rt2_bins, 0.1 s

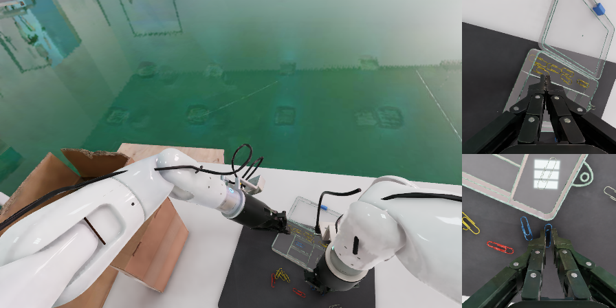R 388 -92 17, 1 0 -100, 13 -99 0, 7. L 510 12 36, 19 -54 -82, 18 -80 57, 0. Camera 225 20 713, 60 25 -76, 26 -96 -12

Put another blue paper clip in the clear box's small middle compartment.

0 128 128 128 128 128 128 255 128 128 128 128 128 128 255
